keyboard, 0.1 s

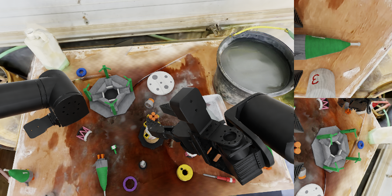R 29 505 190, -51 70 50, 70 -1 71, 48. L -350 725 293, -40 85 34, -44 -50 74, 67. Camera 761, 0 90 44, 100 0 0

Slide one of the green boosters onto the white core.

L> a1 f1 w1
